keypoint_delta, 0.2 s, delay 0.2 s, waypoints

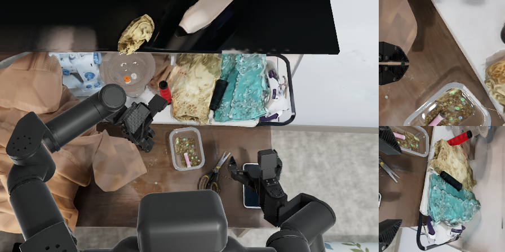R 179 1049 369, -16 59 79, 98 4 18, 108. L -165 1153 427, 1 100 0, 83 -1 -55, 6. Camera 1223, -1 91 40, 100 1 0

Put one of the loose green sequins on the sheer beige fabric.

L451510490493500504503500496
